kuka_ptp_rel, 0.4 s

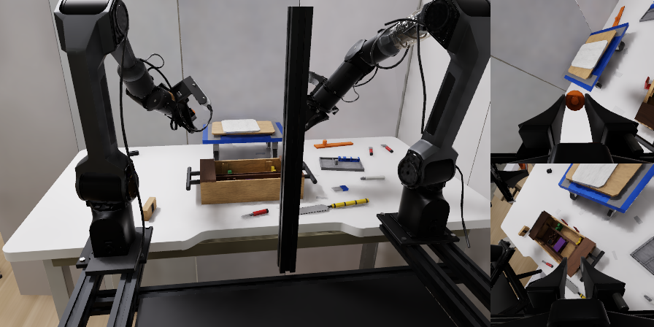R joints 15 82 -51 39 46 -42, 282 -126 182, 22 55 -80, 60 -73 -34, 22. L joints -12 91 -40 36 -23 17, 404 172 189, 80 -39 -45, -60 -51 -61, 32. Camera -617 126 475, 91 -10 -40, -11 -99 0

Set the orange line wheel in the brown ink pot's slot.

R: PTP_REL {A1 0.93, A2 2.53, A3 -2.50, A4 3.72, A5 1.03, A6 -3.19}
L: PTP_REL {A1 -2.71, A2 1.91, A3 2.48, A4 2.89, A5 -8.96, A6 4.87}
L: GRIP(0.0)
